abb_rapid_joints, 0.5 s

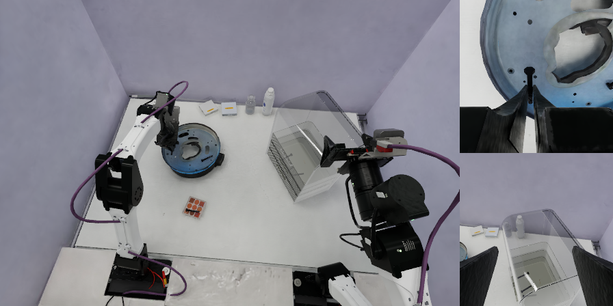R joints 19 47 70 -17 10 -3, 279 -246 451, 99 12 10, 12 -99 5, 86. L joints -6 117 102 -56 -1 -6, 435 268 98, 31 0 -95, 3 -100 1, 5. Camera -83 4 943, 52 4 -86, 8 -100 1
T_ROB_R: MoveAbsJ [18.8,46.6,69.7,-17.4,10.5,-3.0], vmax, fine, tool0;
T_ROB_R: g_MoveTo 86.2;
T_ROB_L: MoveAbsJ [-5.6,117.2,101.7,-56.1,-1.3,-6.3], vmax, fine, tool0;
T_ROB_L: g_MoveTo 5.1;

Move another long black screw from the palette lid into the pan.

T_ROB_L: MoveAbsJ [-4.9,119.0,98.6,-49.9,-2.3,-7.8], vmax, fine, tool0;
T_ROB_L: g_MoveTo 20.5;
